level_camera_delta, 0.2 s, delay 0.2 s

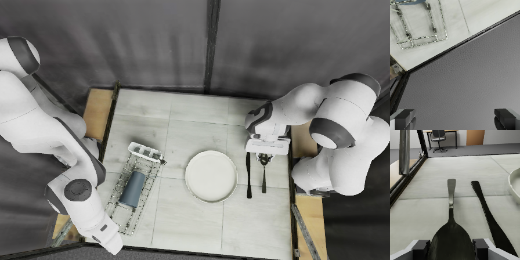R 352 1187 289, -5 65 -76, -100 3 9, 40. L -309 942 -56, -2 87 -50, 85 -25 -47, 76. Camera 1234, 1 94 34, 100 -2 0

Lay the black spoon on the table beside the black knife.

R493523507499500503460 L500500500500500500501
